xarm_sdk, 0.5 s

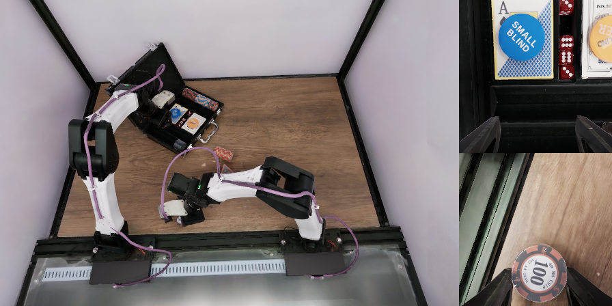R 91 116 29, -16 45 -88, 95 32 -1, 39. L 472 202 82, 29 -21 -93, -57 -82 1, 57. Camera -162 -44 923, 49 -1 -87, -4 -100 -1
right.set_servo_cartesian([91.4, 115.8, 29.2, -179.2, -28.7, 108.1])
right.set_gripper_position(378)
left.set_servo_cartesian([471.6, 201.5, 82.2, 179.3, -20.8, -34.6])
left.set_gripper_position(547)

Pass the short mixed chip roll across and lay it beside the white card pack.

right.set_servo_cartesian([119.7, 102.5, 100.6, -189.0, -32.9, 113.2])
right.set_gripper_position(278)
left.set_servo_cartesian([471.7, 199.3, 90.5, 179.5, -21.3, -34.7])
left.set_gripper_position(535)
